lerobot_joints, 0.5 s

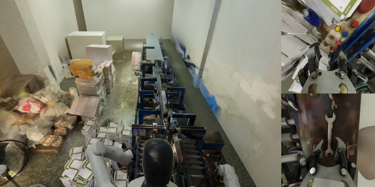R joints -103 -13 99 -79 -17 -2 40, 413 -644 271, 55 -16 -82, -14 -98 10, 29. L joints 144 58 -123 -111 -113 43 30, 419 262 305, 31 26 -92, 60 -80 -3, 51. Camera -373 61 1634, 83 2 -55, 3 -100 0
{"right_j1.pos": -103.0, "right_j2.pos": -12.9, "right_j3.pos": 98.7, "right_j4.pos": -79.3, "right_j5.pos": -17.5, "right_j6.pos": -2.1, "right_j7.pos": 39.6, "right_grip.pos": 24, "left_j1.pos": 144.5, "left_j2.pos": 58.4, "left_j3.pos": -123.2, "left_j4.pos": -111.2, "left_j5.pos": -113.4, "left_j6.pos": 43.4, "left_j7.pos": 30.3, "left_grip.pos": 43}

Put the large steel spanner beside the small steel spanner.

{"right_j1.pos": -85.4, "right_j2.pos": -16.3, "right_j3.pos": 83.5, "right_j4.pos": -72.6, "right_j5.pos": -21.4, "right_j6.pos": -4.7, "right_j7.pos": 39.5, "right_grip.pos": 0, "left_j1.pos": 144.5, "left_j2.pos": 58.4, "left_j3.pos": -123.2, "left_j4.pos": -111.2, "left_j5.pos": -113.4, "left_j6.pos": 43.4, "left_j7.pos": 30.3, "left_grip.pos": 43}
